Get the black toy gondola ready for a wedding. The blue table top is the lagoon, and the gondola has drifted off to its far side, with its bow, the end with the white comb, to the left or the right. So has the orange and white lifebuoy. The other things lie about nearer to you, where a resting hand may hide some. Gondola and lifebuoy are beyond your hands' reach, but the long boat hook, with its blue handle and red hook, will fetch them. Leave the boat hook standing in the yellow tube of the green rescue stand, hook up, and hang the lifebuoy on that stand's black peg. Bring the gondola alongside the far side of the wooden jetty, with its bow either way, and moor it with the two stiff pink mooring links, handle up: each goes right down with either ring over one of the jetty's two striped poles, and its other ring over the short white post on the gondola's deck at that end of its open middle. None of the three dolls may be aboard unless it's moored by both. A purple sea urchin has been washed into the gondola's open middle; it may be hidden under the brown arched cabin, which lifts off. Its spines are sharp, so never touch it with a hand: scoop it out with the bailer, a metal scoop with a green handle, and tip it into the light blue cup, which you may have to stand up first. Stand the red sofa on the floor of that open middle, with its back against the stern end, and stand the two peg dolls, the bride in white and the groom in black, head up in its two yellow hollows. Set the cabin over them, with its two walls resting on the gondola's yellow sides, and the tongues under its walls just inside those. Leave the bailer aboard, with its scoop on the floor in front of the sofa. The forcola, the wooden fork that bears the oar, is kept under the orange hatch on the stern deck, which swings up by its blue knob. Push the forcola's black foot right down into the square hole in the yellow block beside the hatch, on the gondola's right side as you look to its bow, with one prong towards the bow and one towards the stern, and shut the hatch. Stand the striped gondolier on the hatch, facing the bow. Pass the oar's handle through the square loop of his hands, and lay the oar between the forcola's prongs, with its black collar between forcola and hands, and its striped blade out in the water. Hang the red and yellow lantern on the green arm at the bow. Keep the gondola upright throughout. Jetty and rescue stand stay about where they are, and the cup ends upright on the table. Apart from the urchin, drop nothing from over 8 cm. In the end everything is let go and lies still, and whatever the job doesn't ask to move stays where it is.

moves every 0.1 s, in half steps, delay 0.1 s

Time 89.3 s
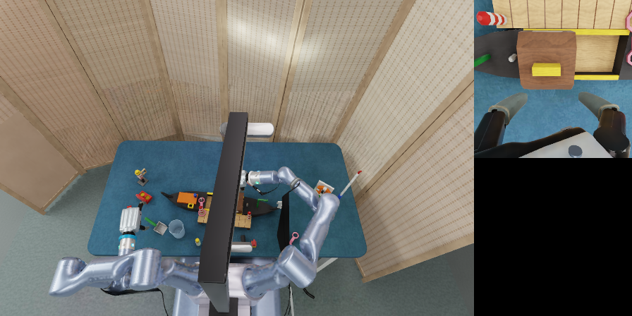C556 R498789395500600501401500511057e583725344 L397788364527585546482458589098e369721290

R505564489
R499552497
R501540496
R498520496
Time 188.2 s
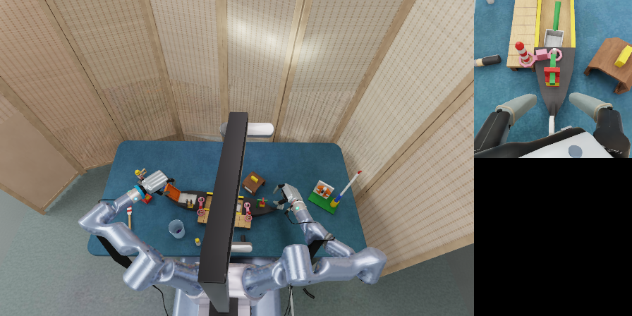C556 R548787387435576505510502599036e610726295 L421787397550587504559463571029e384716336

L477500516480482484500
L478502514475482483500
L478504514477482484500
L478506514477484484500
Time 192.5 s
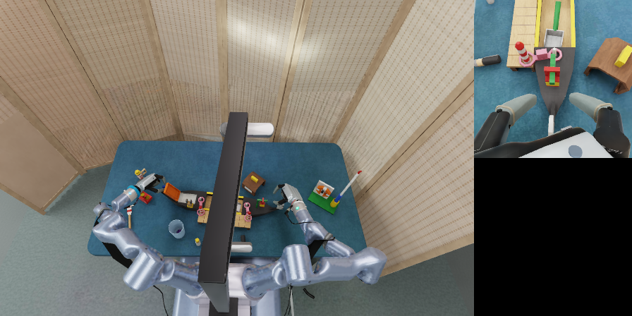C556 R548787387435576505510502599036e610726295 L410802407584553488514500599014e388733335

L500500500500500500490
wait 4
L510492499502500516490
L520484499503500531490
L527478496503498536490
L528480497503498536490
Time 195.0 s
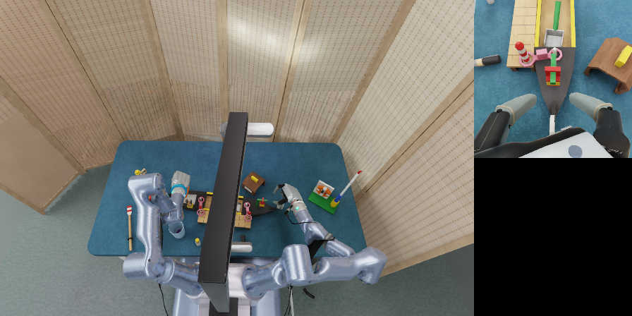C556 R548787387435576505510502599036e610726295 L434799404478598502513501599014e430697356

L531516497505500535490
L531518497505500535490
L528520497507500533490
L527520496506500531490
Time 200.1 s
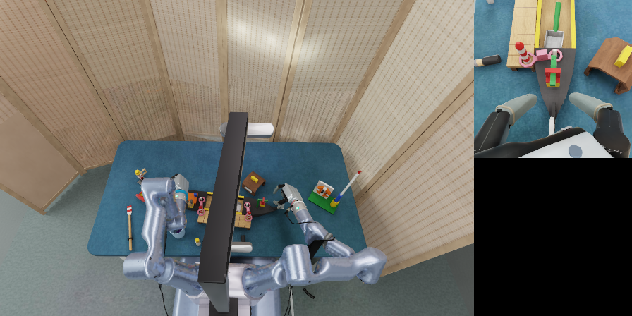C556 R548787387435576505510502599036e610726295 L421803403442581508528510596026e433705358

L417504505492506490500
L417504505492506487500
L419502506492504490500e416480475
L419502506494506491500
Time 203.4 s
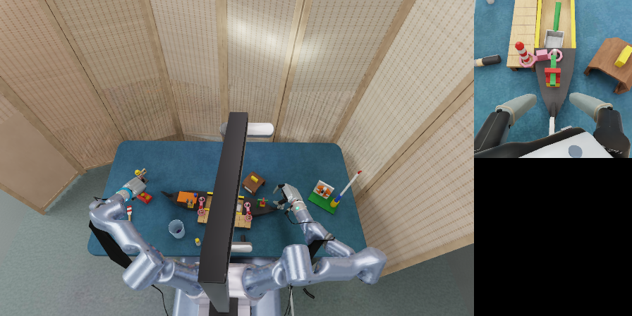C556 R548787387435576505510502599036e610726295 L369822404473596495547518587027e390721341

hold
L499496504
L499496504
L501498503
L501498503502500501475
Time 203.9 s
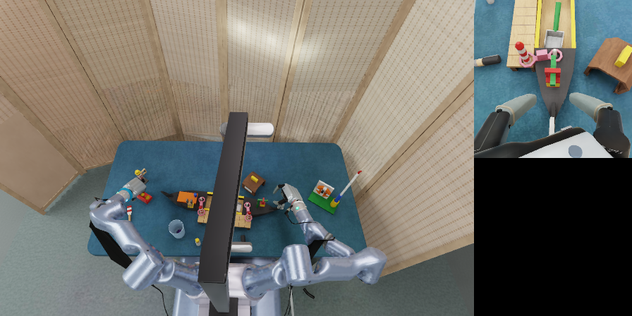C556 R548787387435576505510502599036e610726295 L369822404473596494546518587027e390722341

L501498503502500501475
hold
hold
hold
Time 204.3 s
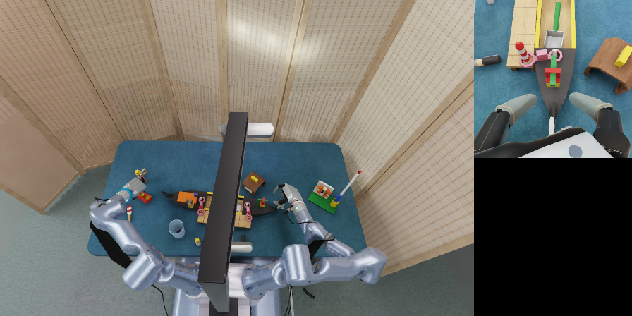C556 R548787387435576505510502599037e610726295 L369822404473596495546518587008e390721341

L501484503
L501470503
L499450504
L499438502
L497458501
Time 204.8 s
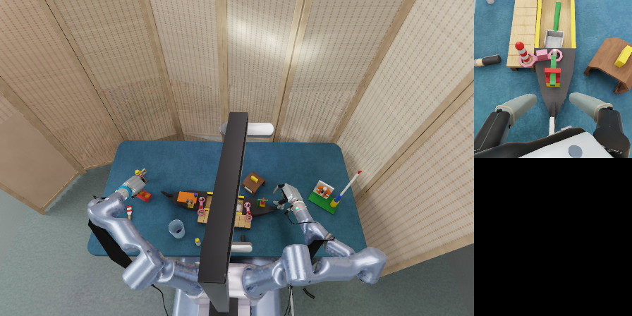C556 R548787387435576505510502599037e610726295 L370815404473596495546518587008e390715342

L497484501
L501502496
hold
hold
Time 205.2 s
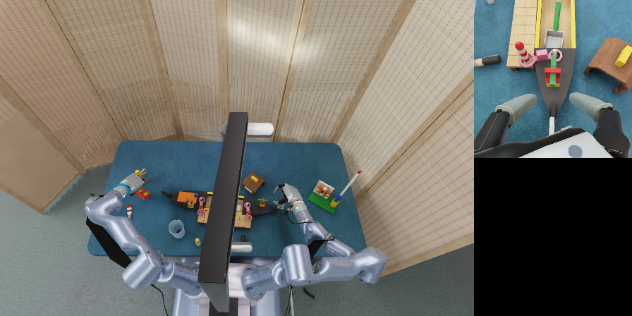C556 R548787387435576505510502599037e610726295 L370811404473596495546517587008e390710342

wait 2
L501456498500510500497
L501412498500522500497
L513396506503526499497
L527412503502528501497
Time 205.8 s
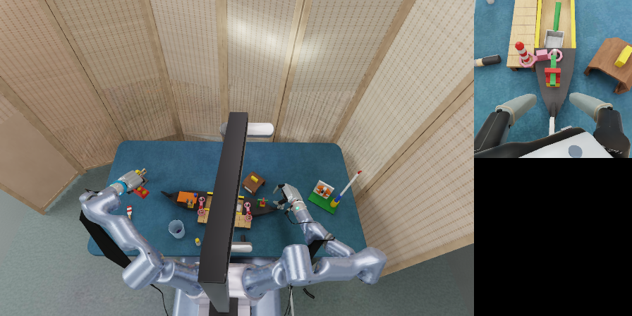C556 R548787387435576505510502599037e610726295 L370801404473596497554517583008e390704342

L550442500500526500497
L560460500500524500497
L552478498500518500497
L552488501500516500497
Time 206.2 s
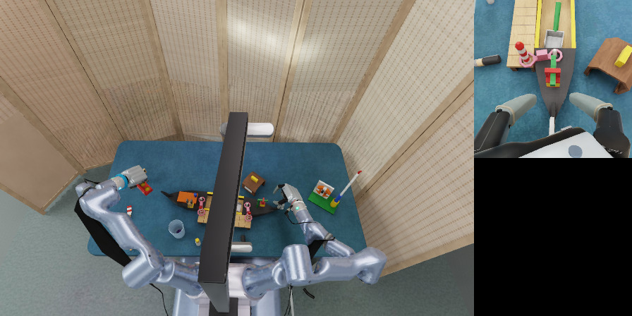C556 R548787387435576505510502599037e610726295 L380790404473596502567517572008e393696342

L563498499500516500497
L577500501500518500497
L546498500498510499497
L546498500498510499497
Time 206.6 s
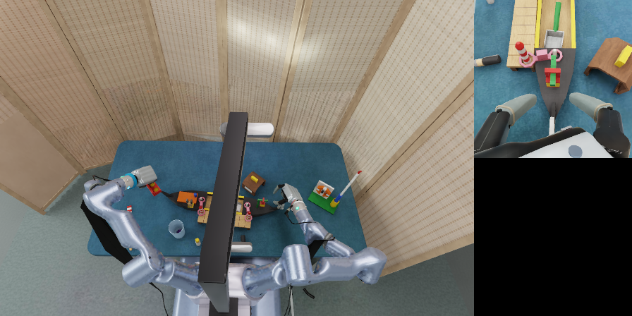C556 R548787387435576505510502599037e610726295 L392789404473596505575517564008e397692344

L558500500500514500497
L577500501501518498497e517484504
L548500501500512500497e506490499
L547500498500512500497
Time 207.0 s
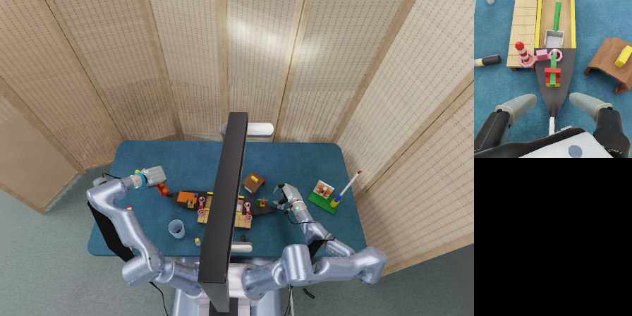C556 R548787387435576505510502599037e610726295 L403789404474596508581517557008e401690345

L558500500500514500497
L581498501499518497497
L550500500500512500497
L549502499500512500497
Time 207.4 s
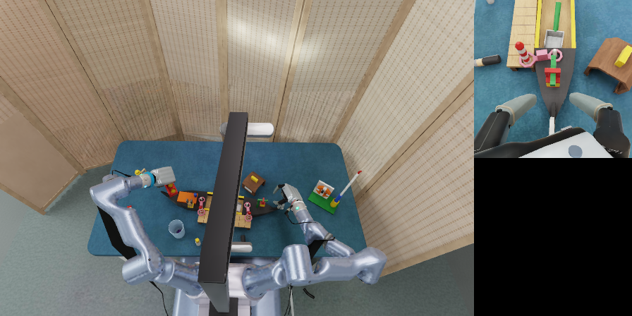C556 R548787387435576505510502599037e610726295 L414789404475596510586517549008e404688346

L559502498500516500497
L580500499498520499497
L552502498498512499497
L549502499500512500497
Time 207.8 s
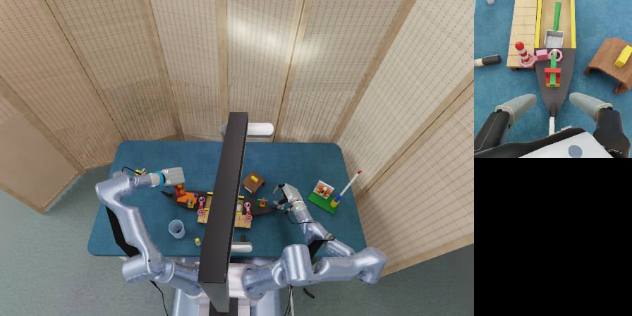C556 R548787387435576505510502599037e610726295 L426789404476596513590517540008e408687348

L559502498500514500497
L580500499498518499497
L552502498500512500497
L550502497500512500497
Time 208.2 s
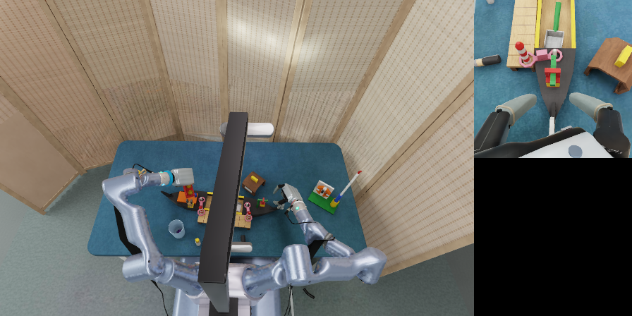C556 R548787387435576505510502599037e610726295 L437789404478596515594517531008e413686350

L559502498500514500497
L580500499498520499497
L550500500500512500497
L548510501502514501497
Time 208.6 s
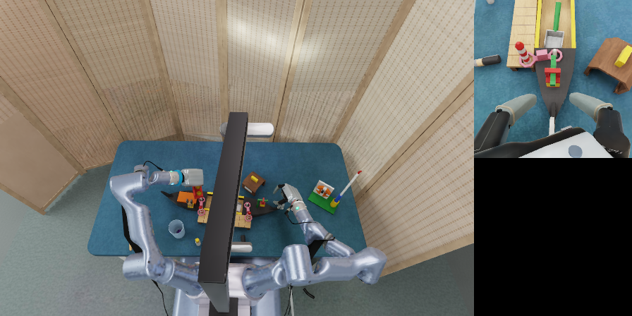C556 R548787387435576505510502599037e610726295 L449789404479596517596517521008e418687352

L556518499500518500497
L562516498498520499497
L549532499498520499497
L540548501500522500497
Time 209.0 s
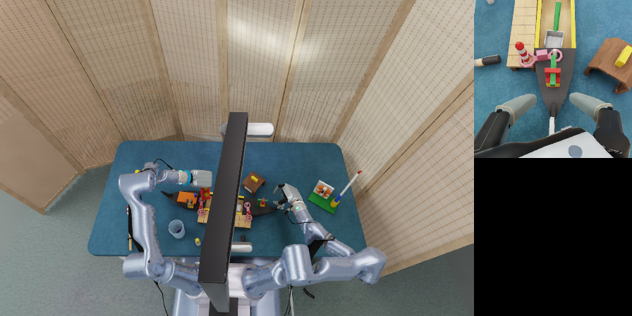C556 R548787387435576505510502599037e610726295 L459792404481596519598517510008e423691354

L531546494500518500497
L516540494500514500497
L506536499498510499497
L502536497498508499497
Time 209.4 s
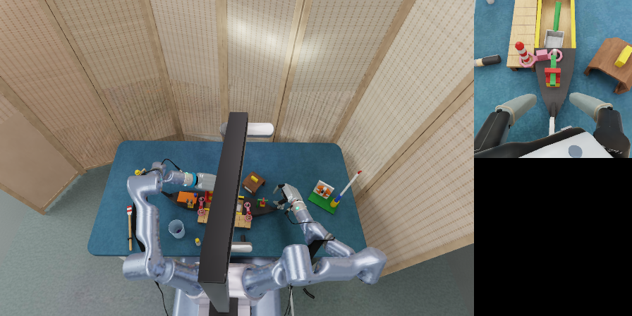C556 R548787387435576505510502599037e610726295 L464800404483596522598517499008e425700357

L502530497500508500497
L502524497500506500497
L501520498
L501518498498504499497
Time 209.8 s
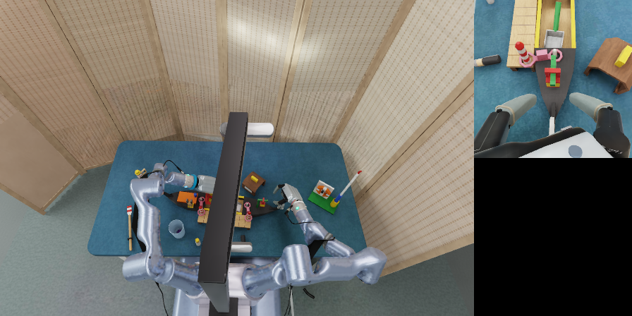C556 R548787387435576505510502599037e610726295 L464805404484596523598517494008e425707358

L501516498
L501516498500504500497
L499516497499504502497
L499510497
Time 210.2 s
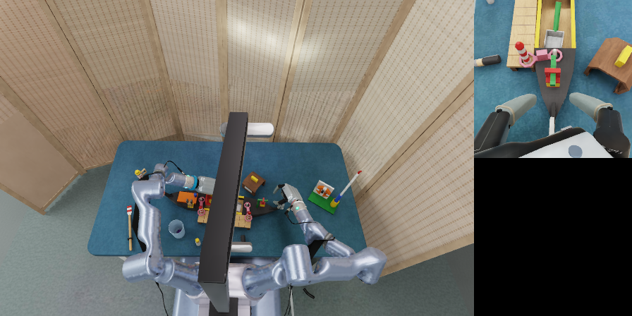C556 R548787387435576505510502599037e610726295 L464808404485596523598517492008e425711358

L498506499
hold
hold
hold
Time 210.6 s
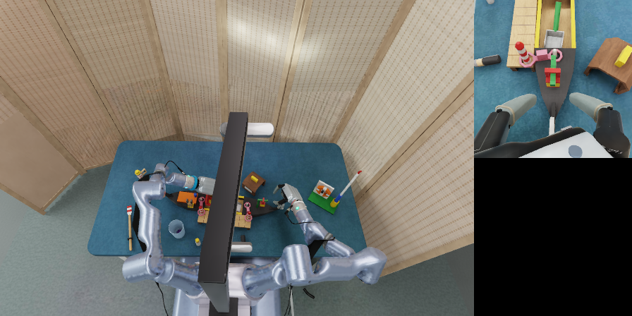C556 R548787387435576505510502599037e610726295 L464809404485596523598517491008e425712358

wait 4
L500514500
L500528500
L501536498
L500532500
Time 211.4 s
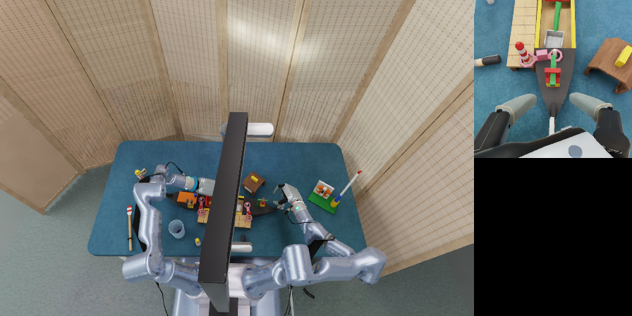C556 R548787387435576505510502599037e610726295 L464813404485596522598518491008e425715358

L500526500
L500514500
L500510500
L497510501
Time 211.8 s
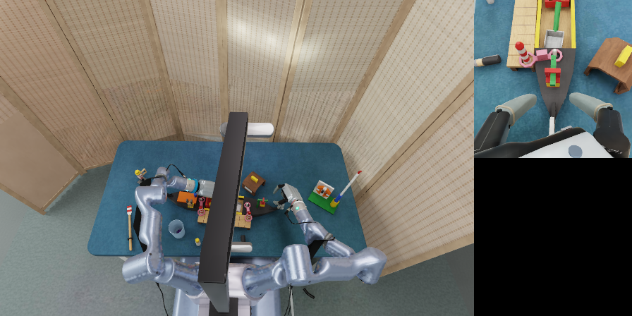C556 R548787387435576505510502599037e610726295 L464817404485596522598517491008e425721357

L496514499
L496514499
L494510501
L491508499
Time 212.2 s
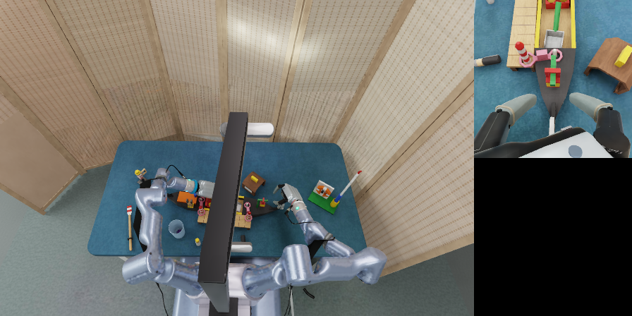C556 R548787387435576505510502599037e610726295 L463819404485596522598517491008e424724357

L494504501
L494504501
L496502499
L496502499
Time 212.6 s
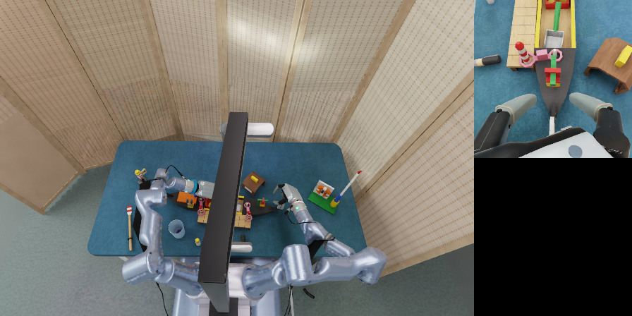C556 R548787387435576505510502599037e610726295 L463820404486596522598517491008e424725356

L496502502
L498500503
L496500502
hold
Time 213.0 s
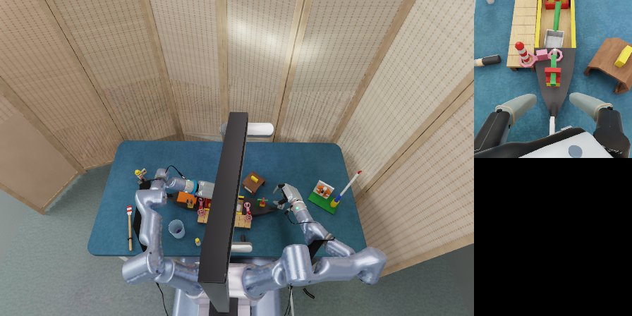C556 R548787387435576505510502599037e610726295 L463820404485596522598517491008e424725356

L496500502
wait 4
R504484508503488495500
R510468517505474489500
R514460522506472487500
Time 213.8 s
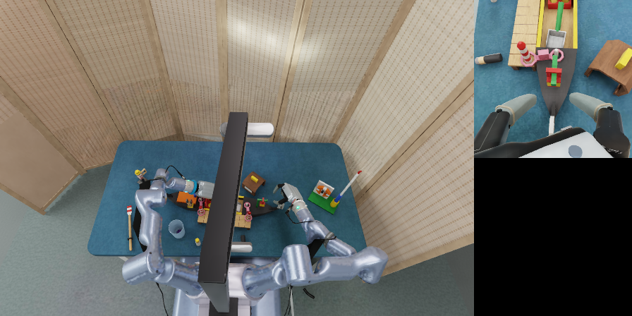C556 R548785387436577502505501600037e611723295 L463820404485596522598517491008e424725356

R512462518505476489500
R508466513503484492500
R507466512502488494500
R504468505501494496500
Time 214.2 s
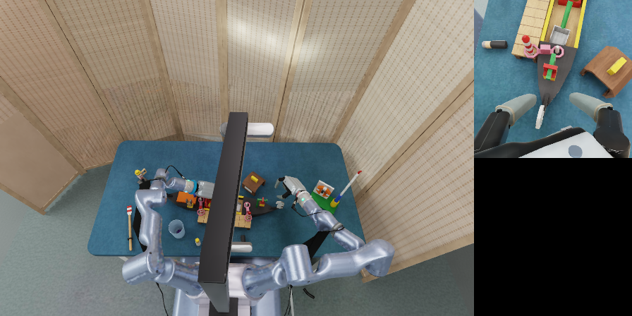C556 R550778390441581495490499600037e612712298 L462820404485596522598517491008e424725356

R502468501
R497472498499502502500
R495474497499508504500
R494476491498514506500
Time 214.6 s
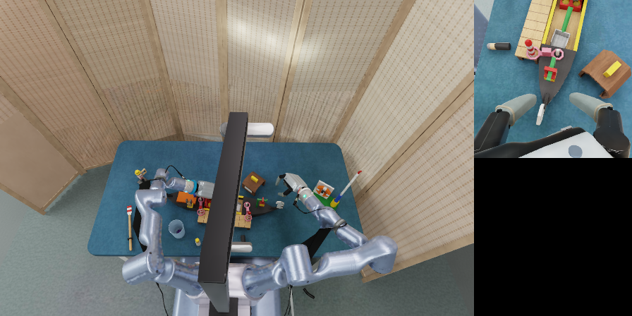C556 R550772391441581495490499600037e611705299 L462820404485596522598517491008e424725356

R493478486497520508500
R492480483496526509500
R490482479494530513500
R494490487497518508500
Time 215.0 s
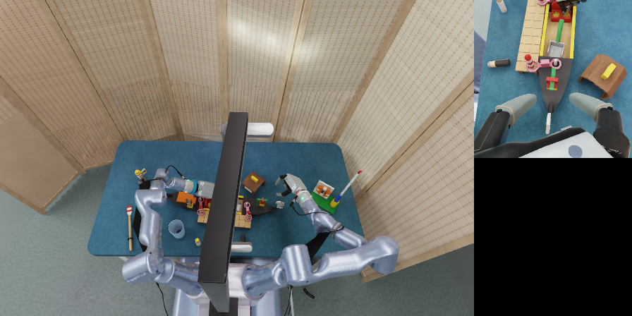C556 R548768388436577502505501600037e611703298 L462820404485596522598517491008e424725356

R499496497500506500500
Re498492503
hold
hold
